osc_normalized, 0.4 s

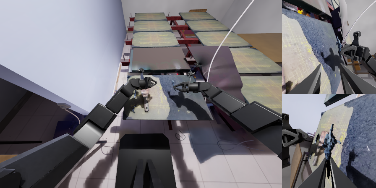R 555 -224 98, 33 84 -43, 34 -53 -78, 8. L 569 -67 130, 33 -86 -38, -33 -48 81, 35. Base. Camera 217 23 573, 52 1 -86, -1 -100 -2

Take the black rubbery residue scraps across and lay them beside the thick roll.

[-0.005, 0.247, 0.047, 0.261, -0.008, -0.018, 0.95, 0.017, -0.147, 0.031, -0.192, -0.024, -0.007, 0.18, 0.000, 0.000, 0.000]
